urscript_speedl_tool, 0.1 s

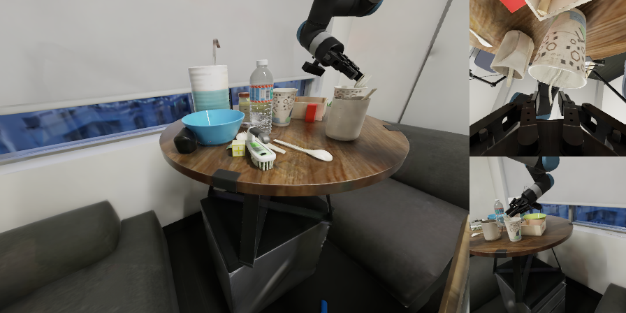R 356 30 544, 25 50 -83, 88 24 41, 30. Camera 178, -2 47 88, 100 5 0

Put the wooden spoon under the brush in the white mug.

speedl(in_tool([-0.067, -0.018, -0.068, 0.00, 0.00, 0.00]), a=5)
rq_move(164)
